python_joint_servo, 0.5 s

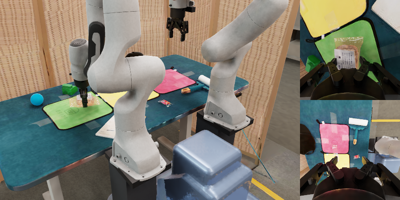R joints -1 -41 0 -154 1 112 45, 326 -252 314, -2 1 -100, -100 2 2, 85. L joints -18 12 9 -153 -63 177 117, 438 252 62, 25 -6 -97, -91 32 -25, 73. Camera -690 658 692, 71 -51 -48, -59 -81 -1
right.servo_j([-0.016, -0.712, 0.007, -2.684, 0.015, 1.960, 0.780])
right.gripper.move(0.085)
left.servo_j([-0.322, 0.202, 0.155, -2.667, -1.105, 3.094, 2.039])
left.gripper.move(0.073)

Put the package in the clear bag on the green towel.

left.servo_j([-0.233, 0.339, 0.040, -2.542, -1.380, 3.095, 2.287])
left.gripper.move(0.033)
